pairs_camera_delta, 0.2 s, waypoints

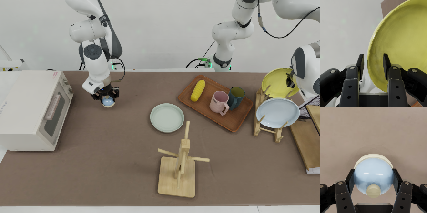R -280 -30 1029, -4 55 84, -99 12 -13, 61. L 640 -175 936, 28 -31 91, -22 90 37, 34. Camera 881, 2 -59 -81

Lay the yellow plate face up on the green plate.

R: position x=+43 y=+31 z=-17 rotation rx=+1.1 ry=+0.8 rz=+0.0 grip=-40 | L: position x=+0 y=-5 z=+1 rotation rx=-0.6 ry=+0.1 rz=+0.0 grip=+1
